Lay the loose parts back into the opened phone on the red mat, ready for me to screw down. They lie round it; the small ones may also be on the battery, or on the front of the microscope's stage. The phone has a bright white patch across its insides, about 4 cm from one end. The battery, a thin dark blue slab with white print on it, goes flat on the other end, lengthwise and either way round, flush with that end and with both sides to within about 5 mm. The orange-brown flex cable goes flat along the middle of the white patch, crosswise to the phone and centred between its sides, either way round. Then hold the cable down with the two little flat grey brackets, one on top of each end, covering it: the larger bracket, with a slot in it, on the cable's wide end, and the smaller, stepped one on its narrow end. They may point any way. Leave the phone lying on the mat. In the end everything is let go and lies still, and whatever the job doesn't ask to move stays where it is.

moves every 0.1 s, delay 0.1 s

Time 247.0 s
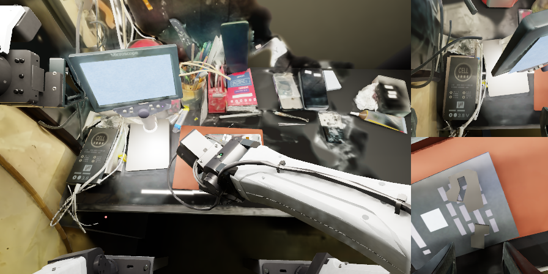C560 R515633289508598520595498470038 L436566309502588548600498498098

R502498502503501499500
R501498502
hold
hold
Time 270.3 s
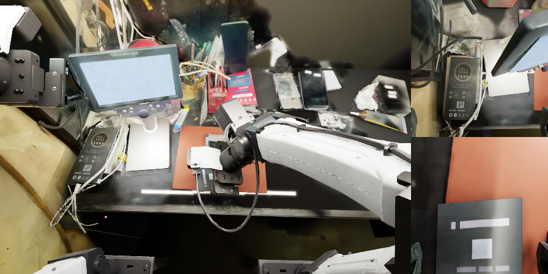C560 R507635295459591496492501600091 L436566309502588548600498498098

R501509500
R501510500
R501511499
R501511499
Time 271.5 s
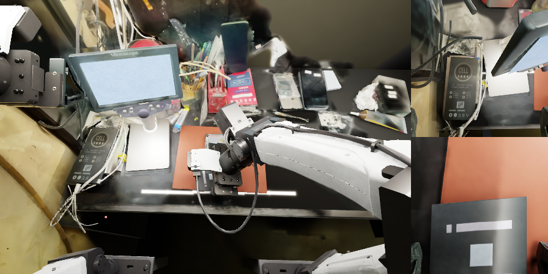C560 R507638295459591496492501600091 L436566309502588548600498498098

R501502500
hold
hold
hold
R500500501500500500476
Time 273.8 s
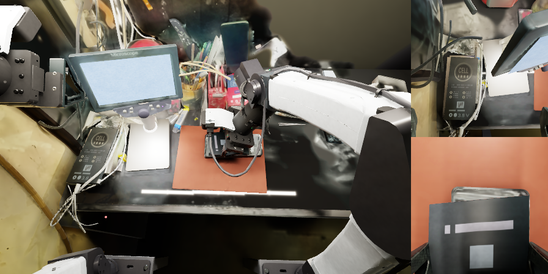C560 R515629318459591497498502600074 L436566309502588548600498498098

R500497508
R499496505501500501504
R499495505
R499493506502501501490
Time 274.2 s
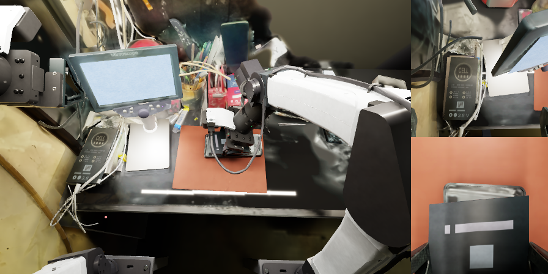C560 R515630319459591497497502600074 L436566309502588548600498498098

R499493506
R499493506502501501504
R499494505
R499495503501501501490
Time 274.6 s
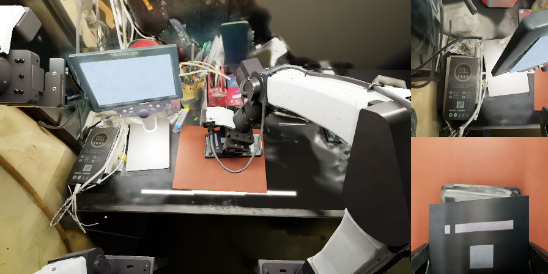C560 R515629320459591498497501600074 L436566309502588548600498498098

R500497501
R500497500500501500504
R500498500
R499498500500501500490
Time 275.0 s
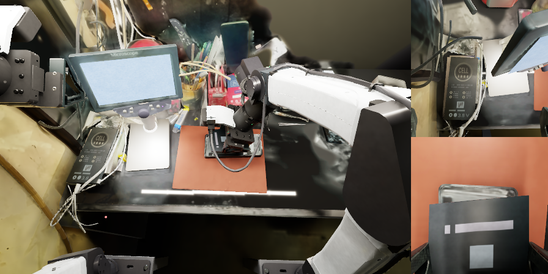C560 R515629320459591498497501600074 L436566309502588548600498498098

R499498500
R499498500500501500504
R499498500
R499498500501500500490
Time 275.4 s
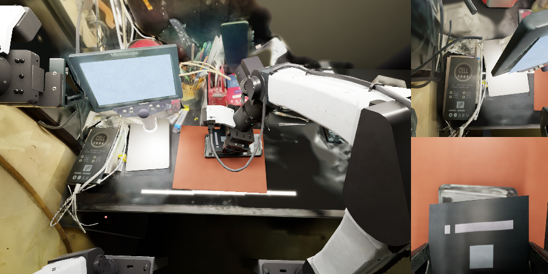C560 R515629320459591498498501600074 L436566309502588548600498498098

hold
R500498500501500500504
hold
R500498500501500500490
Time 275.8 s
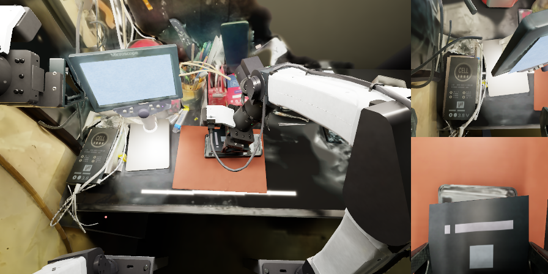C560 R515629320459591498498501600074 L436566309502588548600498498098

hold
hold
R501499500500500500504
hold
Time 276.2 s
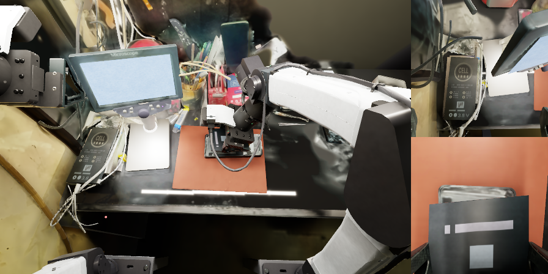C560 R515628321459591499498501600074 L436566309502588548600498498098

R501501500500500500490
R500501500
R498503499500500500504
R497506499
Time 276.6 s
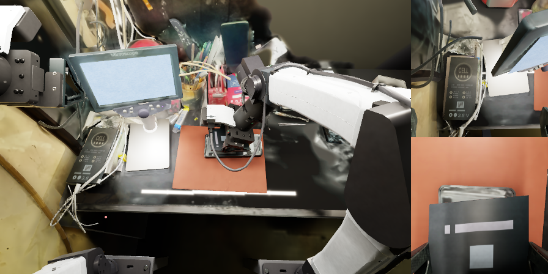C560 R515628321459591499498501600074 L436566309502588548600498498098

R495510499499501500490
R493514499
R493518496498501499504
R493522493496500499500
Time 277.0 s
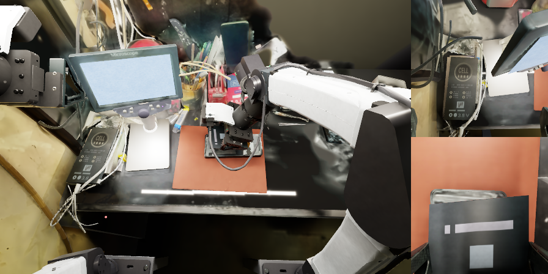C560 R514628323457590502500497600074 L436566309502588548600498498098

R496523492495500498490
R498524493495500498490
R499525492495500498504
R500525491495500498500
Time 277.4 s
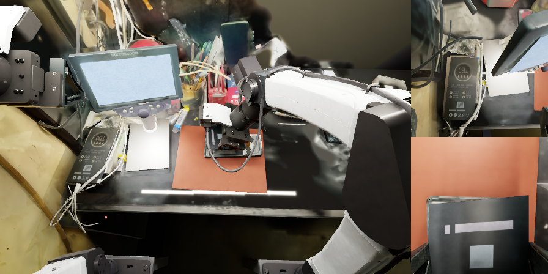C560 R513630323457590503500497600074 L436566309502588548600498498098

R500522491495500498490
R500520492495499498490
R499519493495499498504
R499519493495499498500
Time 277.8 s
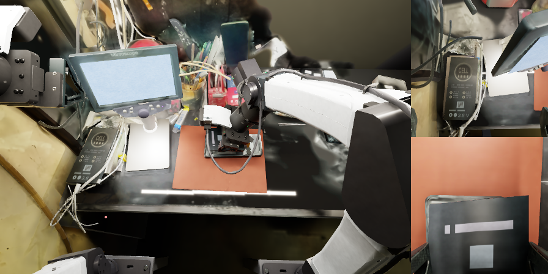C560 R513631322457590503501497600074 L436566309502588548600498498098

R499519493495499498490
R499514494496499498490
R500508496498500499504
R501504498
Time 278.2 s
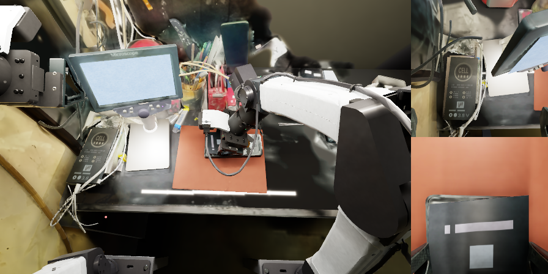C560 R513634321458591499500501600074 L436566309502588548600498498098

R501502499500500499490
R501502499
R501502499500500499504
R501502499
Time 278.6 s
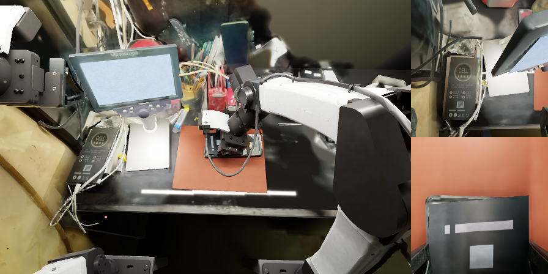C560 R512635321458591499500501600074 L436566309502588548600498498098

R501502499500500499490
R501501499
R501501499500500500504
hold
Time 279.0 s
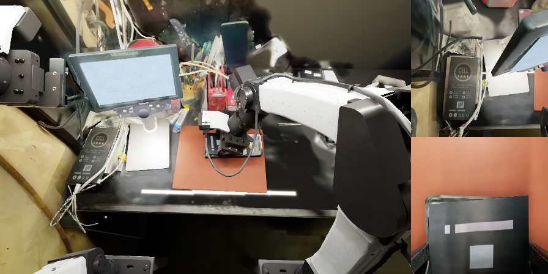C560 R512635321458591499500501600074 L436566309502588548600498498098

R501499499500500500490
R501497500
R501497500501500500525
R501497500501500500525
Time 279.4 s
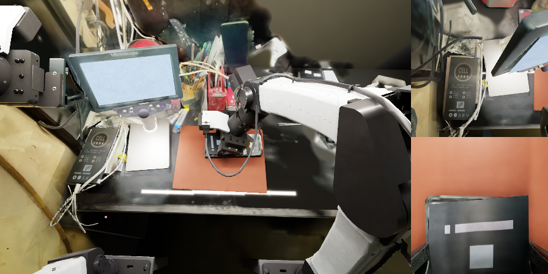C560 R512635321458591499500501600083 L436566309502588548600498498098

R500497500501500500515
R499494503
R499494504
R499494504
R499489505
R498484506503500502500
R497476507506500503500
R496468510508500505500
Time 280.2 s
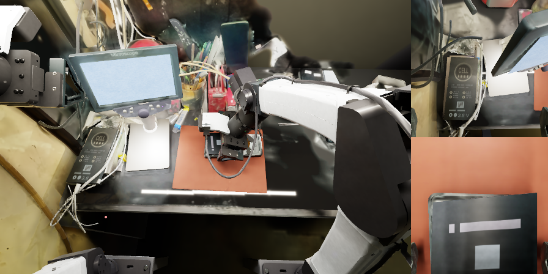C560 R513635320459591498500502600098 L436566309502588548600498498098

R503455499504500493500
R510448487498500481500
R511450489502500468500
R512456497508500460500
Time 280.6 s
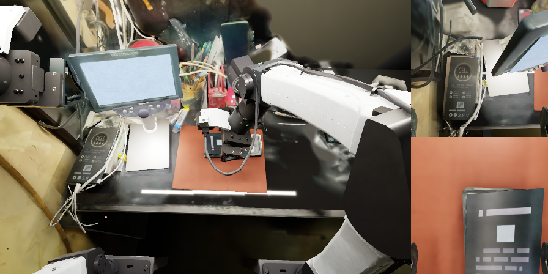C560 R514624314470595493498507600098 L436566309502588548600498498098

R512473505509502469500
R512489512508503482500
R512501511504504490500
R509503507501503494500
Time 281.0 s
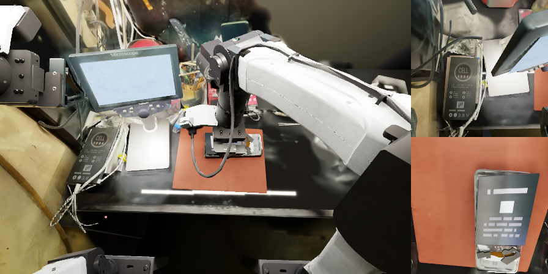C560 R515614313497600499497501600098 L436566309502588548600498498098

R506502506500502496500
R505501505500502498500
R502501504
R502499503
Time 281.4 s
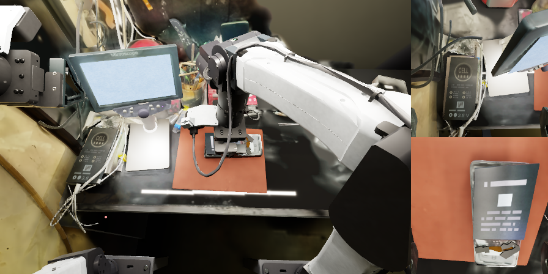C560 R516615314500600499498501600098 L436566309502588548600498498098

R501499502
hold
hold
hold
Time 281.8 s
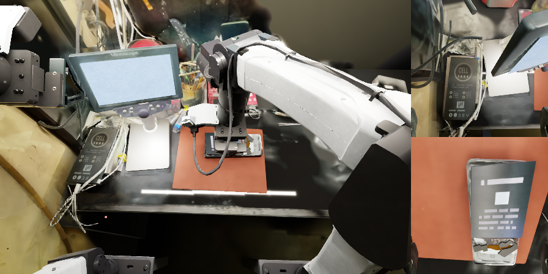C560 R516615314500600499499501600098 L436566309502588548600498498098

hold
hold
hold
hold
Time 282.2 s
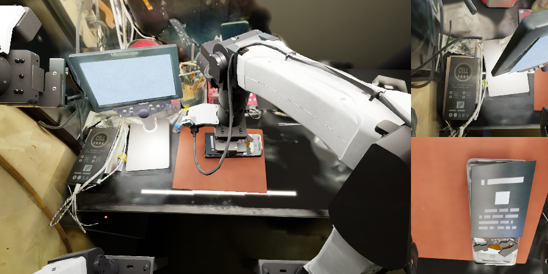C560 R516615314500600499499501600098 L436566309502588548600498498098

hold
hold
hold
hold
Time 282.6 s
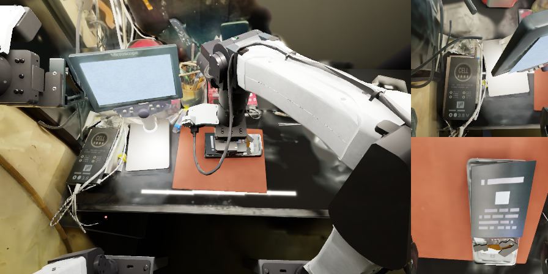C560 R516615314500600499499501600098 L436566309502588548600498498098

hold
hold
hold
hold
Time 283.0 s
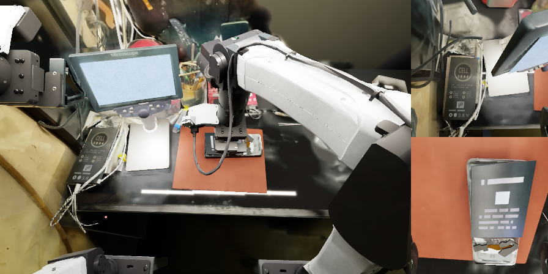C560 R516615314500600499499501600098 L436566309502588548600498498098

done
